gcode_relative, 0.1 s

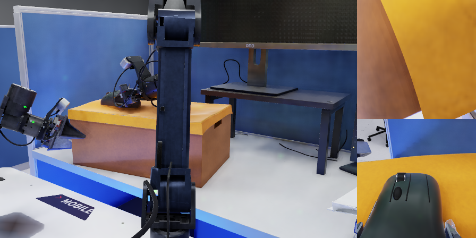R 314 93 187, -7 93 -36, 100 7 -1, 66. L 207 177 75, 74 -52 -42, -29 -82 49, 88. Camera -375 -593 357, 79 57 -23, 58 -81 0

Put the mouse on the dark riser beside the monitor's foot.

T1 G91 G1 X4.7 Y-15.3 Z17.7 A0.0 B-0.1 C-3.3 S39.9
